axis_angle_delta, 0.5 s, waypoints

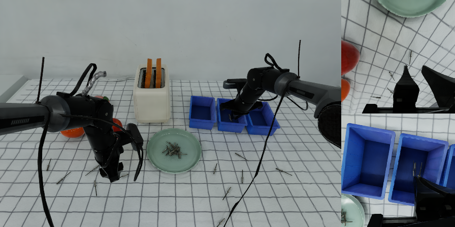R 524 -222 45, 32 2 -95, 7 -100 0, 2. L 290 184 49, -3 1 -100, -91 -42 3, 38. Camera 18 37 513, 74 -2 -67, -2 -100 2

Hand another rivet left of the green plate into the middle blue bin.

right position: 0.5 -0.1 0.6; rotation: -0.15 -0.92 -0.37 1.6; gripper: 0.0
left position: 0.1 0.2 -0.2; rotation: 0.63 -0.55 -0.55 0.7
